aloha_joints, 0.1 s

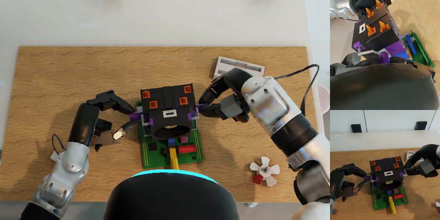R joints -53 -35 45 11 29 66 16, 318 -42 108, -31 82 -48, 87 5 -49, 14, tips -30 74 133, -27 95 125, -56 40 57. L joints 4 32 -18 -14 -14 19 13, 289 96 108, 30 -91 -27, 95 31 2, 13, tips 0 73 130, 3 93 132, 43 42 57. Camera 0 0 859, 38 4 -92, 9 -100 -1
[0.074, 0.558, -0.308, -0.243, -0.242, 0.328, 0.227, 0.14, 0.000, 0.073, 0.130, 0.003, 0.093, 0.132, 0.043, 0.042, 0.057, -0.922, -0.605, 0.785, 0.193, 0.500, 1.150, 0.279, 0.15, -0.030, 0.074, 0.133, -0.027, 0.095, 0.125, -0.056, 0.040, 0.057]

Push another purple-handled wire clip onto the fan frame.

[0.086, 0.567, -0.298, -0.241, -0.249, 0.305, 0.202, 0.00, 0.000, 0.072, 0.130, 0.003, 0.093, 0.132, 0.043, 0.042, 0.057, -0.916, -0.618, 0.794, 0.200, 0.501, 1.123, 0.305, 0.00, -0.030, 0.075, 0.133, -0.028, 0.095, 0.125, -0.056, 0.040, 0.057]
